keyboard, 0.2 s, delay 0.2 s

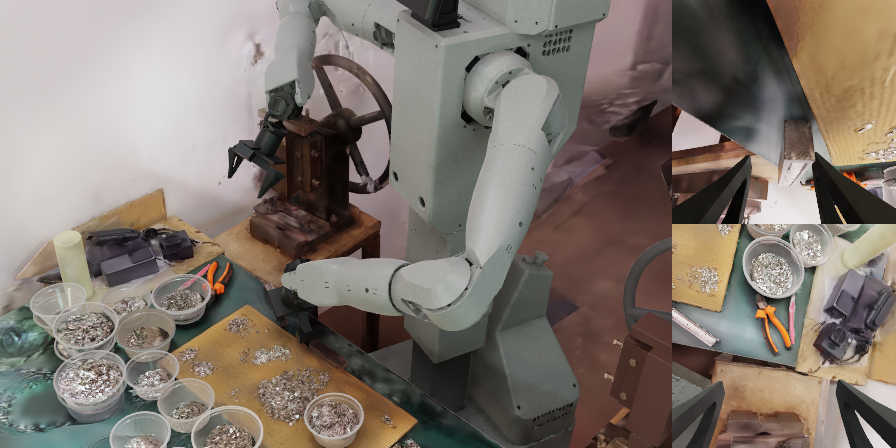R -212 1049 1679, -47 84 -27, -80 -28 52, 87. L -114 1281 1491, -21 85 48, -91 1 -42, 47. Camera 1317, 0 57 82, 100 0 0

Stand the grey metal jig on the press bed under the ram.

L> a1 f4 s1
